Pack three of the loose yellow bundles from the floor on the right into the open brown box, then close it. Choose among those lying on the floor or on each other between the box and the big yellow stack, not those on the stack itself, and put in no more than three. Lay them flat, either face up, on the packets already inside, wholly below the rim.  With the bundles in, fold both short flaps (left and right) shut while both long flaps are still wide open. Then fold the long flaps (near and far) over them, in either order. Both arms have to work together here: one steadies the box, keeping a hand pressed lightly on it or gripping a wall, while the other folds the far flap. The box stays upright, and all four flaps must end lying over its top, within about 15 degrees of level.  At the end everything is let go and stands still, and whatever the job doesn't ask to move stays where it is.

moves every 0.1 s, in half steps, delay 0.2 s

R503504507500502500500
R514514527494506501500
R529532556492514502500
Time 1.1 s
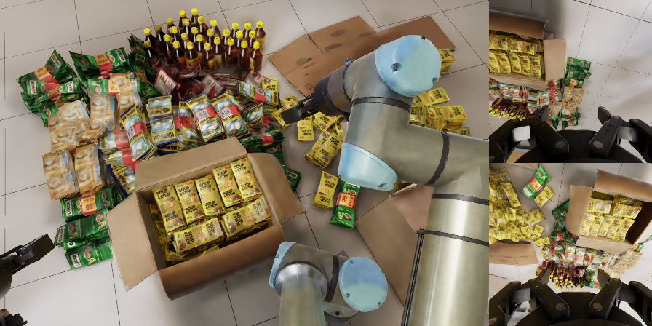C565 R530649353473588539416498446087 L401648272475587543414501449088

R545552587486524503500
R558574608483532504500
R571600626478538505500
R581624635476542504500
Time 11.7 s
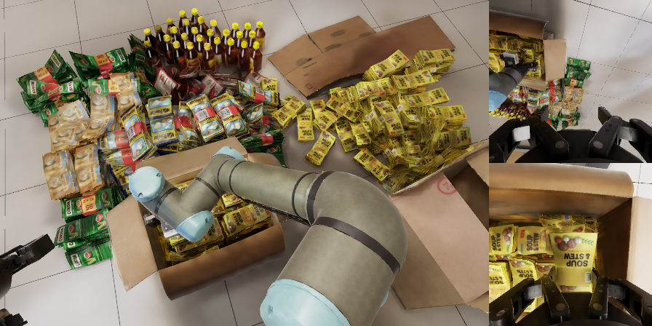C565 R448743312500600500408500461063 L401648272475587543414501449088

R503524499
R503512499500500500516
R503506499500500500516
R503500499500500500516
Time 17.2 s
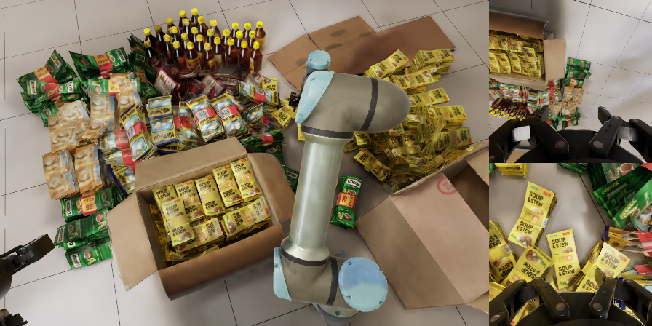C565 R559789443500600500403500523079 L401648272475587543414501449088

R465484542498550499500
R465484537498546499500
R468486532500542500500
R473488525500534500500
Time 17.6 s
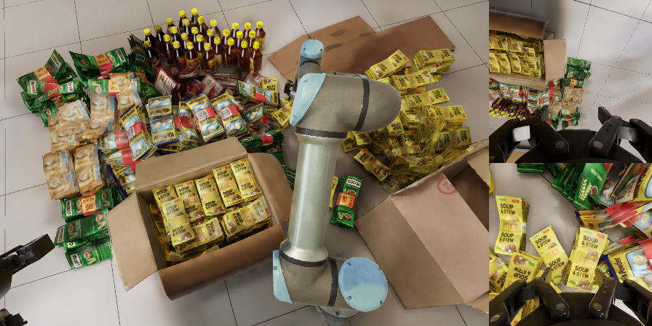C565 R553785451500600500414500551079 L401648272475587543414501449088

R478492520500528500500
R485496512500516500500
R494500506500508500500
hold
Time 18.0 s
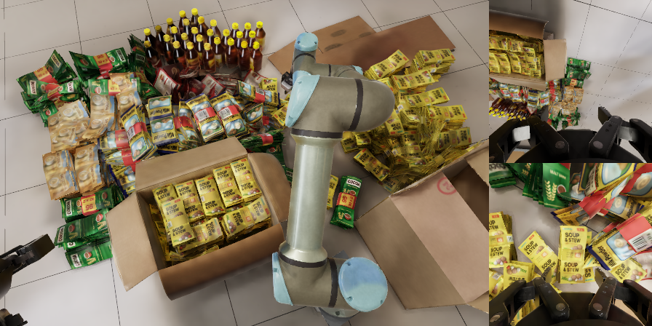C565 R549783456500600500427500568079 L401648272475587543414501449088

hold
hold
hold
R505510503500500500506
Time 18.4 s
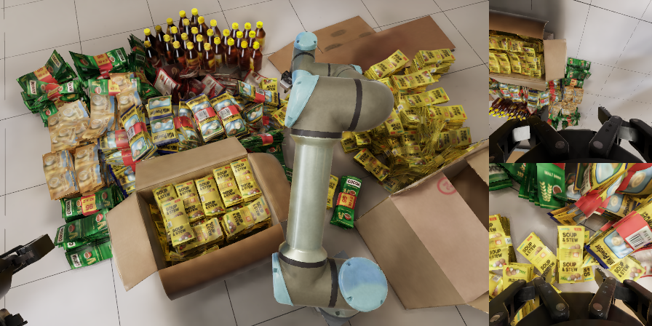C565 R549783456500600500428500570079 L401648272475587543414501449088

R514518508500498500506
R521524511500498500506
R518516509
R516516508
R518518509
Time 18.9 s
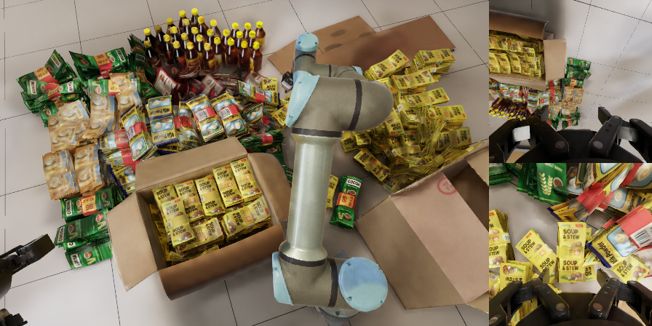C565 R551786457500600500428500569085 L401648272475587543414501449088

R523524512
R518518509
R510520506
R504526500
